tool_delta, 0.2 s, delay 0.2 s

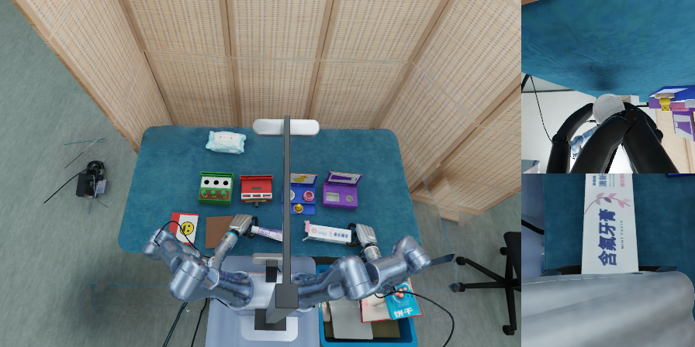R 399 1340 382, -64 76 10, 16 0 99, 56, tips -11 90 124, -25 134 144, -25 80 84, -39 82 69, -57 80 62. L -18 1323 411, 83 53 -15, 19 -2 98, 30, tips 27 93 115, 56 117 140, 46 80 85, 53 84 62, 67 80 48. Camera 1366, 0 88 47, 100 0 0

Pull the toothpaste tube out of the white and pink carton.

R490511491500499499493t500499501 L500501499499500500484t500500501i500500500
